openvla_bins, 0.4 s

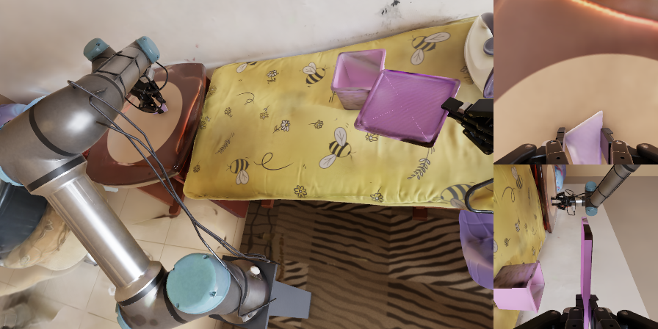R 349 -97 532, -56 -56 61, -44 -43 -79, 9. L -329 -224 1200, 44 42 79, -5 89 -45, 42. Camera 729, -44 -42 -80

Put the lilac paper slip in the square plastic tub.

128 128 128 128 128 128 1 126 126 124 128 128 128 121
